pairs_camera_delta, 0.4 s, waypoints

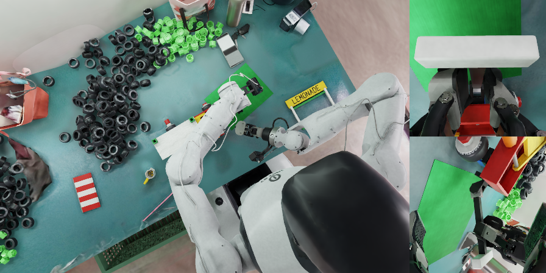R 163 -33 1156, -75 -20 63, -62 -10 -78, 110. L 141 -142 1180, 18 -3 98, 50 86 -7, 12. Camera 1265, 0 -4 -100

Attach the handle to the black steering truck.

R: position x=+0 y=+0 z=+0 rotation rx=+0.0 ry=+0.0 rz=+0.1 grip=-1 | L: position x=+6 y=-4 z=+7 rotation rx=-3.9 ry=-6.3 rz=+0.5 grip=-12
